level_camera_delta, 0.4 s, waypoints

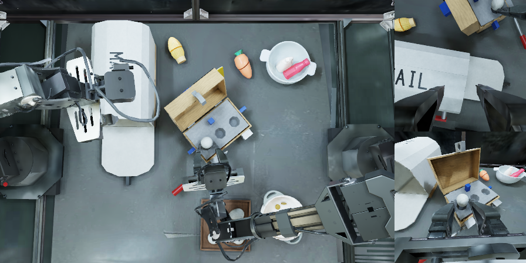R 31 764 46, -14 36 92, 99 0 15, 30. L -177 612 121, 29 96 4, 18 -1 -98, 41. Camera 851, 1 99 11, 100 -1 0

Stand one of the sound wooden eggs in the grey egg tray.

R498504498500499500470 L500500500500500500501
